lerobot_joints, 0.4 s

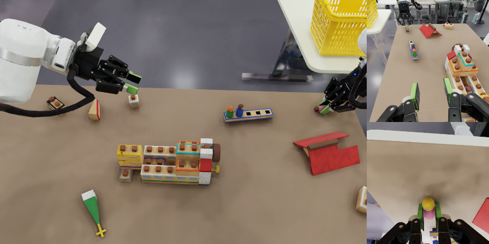R joints -13 46 -2 -73 31 105 57, 701 -472 17, -6 50 -86, -99 -12 0, 22. L joints 1 19 -7 -105 -69 105 114, 603 127 196, -7 -91 -40, -99 1 16, 44. Camera 12 -32 778, 62 3 -78, 4 -100 0
{"right_j1.pos": -13.4, "right_j2.pos": 45.9, "right_j3.pos": -2.3, "right_j4.pos": -73.3, "right_j5.pos": 31.0, "right_j6.pos": 105.3, "right_j7.pos": 57.2, "right_grip.pos": 25, "left_j1.pos": 1.3, "left_j2.pos": 19.4, "left_j3.pos": -7.2, "left_j4.pos": -104.6, "left_j5.pos": -68.8, "left_j6.pos": 105.1, "left_j7.pos": 113.5, "left_grip.pos": 51}

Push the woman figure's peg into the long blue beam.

{"right_j1.pos": -13.6, "right_j2.pos": 44.5, "right_j3.pos": -2.2, "right_j4.pos": -72.8, "right_j5.pos": 30.8, "right_j6.pos": 103.3, "right_j7.pos": 56.7, "right_grip.pos": 1, "left_j1.pos": 1.3, "left_j2.pos": 19.4, "left_j3.pos": -7.2, "left_j4.pos": -104.6, "left_j5.pos": -68.8, "left_j6.pos": 105.1, "left_j7.pos": 113.5, "left_grip.pos": 50}
